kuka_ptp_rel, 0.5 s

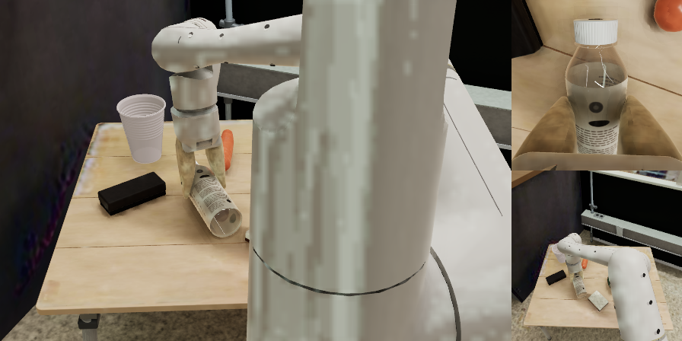R joints 12 62 52 58 -40 86 -141, 617 101 39, -16 -6 -98, 30 -95 0, 66. Camera -379 105 737, 83 -8 -55, -10 -99 0

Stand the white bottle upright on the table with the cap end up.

PTP_REL {A1 -7.45, A2 -10.38, A3 6.75, A4 15.29, A5 -7.74, A6 -12.17, A7 7.24}
GRIP(25.5)
